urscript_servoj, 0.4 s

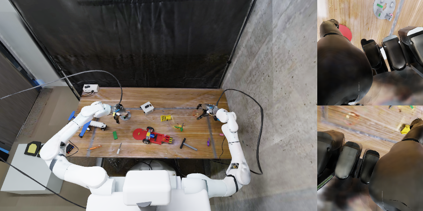R joints -51 -67 10 -101 -6 -1 48, 556 -375 246, -4 34 -94, -98 15 10, 86, tips -39 -114 240, -37 -216 241, -7 -144 142, 13 -146 138, 32 -150 128. L joints -26 75 86 -110 16 -26 -42, 520 229 227, -8 22 -97, 80 -57 -19, 54, tips -38 137 234, -39 202 235, -12 152 144, 5 158 133, 24 162 123. Camera -106 -29 1373, 55 -2 -83, -2 -100 2
servoj([-0.8857, -1.1679, 0.1678, -1.7671, -0.1116, -0.0172, 0.8443]) # right
rq_move(24) # right
set_thumb([-0.039, -0.114, 0.240]) # right
set_index([-0.037, -0.216, 0.241]) # right
set_middle([-0.007, -0.144, 0.142]) # right
set_ring([0.013, -0.146, 0.138]) # right
set_little([0.032, -0.150, 0.128]) # right
servoj([-0.4522, 1.3127, 1.4951, -1.9116, 0.2714, -0.4504, -0.7288]) # left
rq_move(111) # left
set_thumb([-0.038, 0.137, 0.234]) # left
set_index([-0.039, 0.202, 0.235]) # left
set_middle([-0.012, 0.152, 0.144]) # left
set_ring([0.005, 0.158, 0.133]) # left
set_little([0.024, 0.162, 0.123]) # left

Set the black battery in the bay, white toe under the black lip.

rq_move(19) # right
set_index([-0.037, -0.215, 0.241]) # right
servoj([-0.4298, 1.4657, 1.4860, -1.8941, 0.1482, -0.3420, -0.6448]) # left
rq_move(104) # left
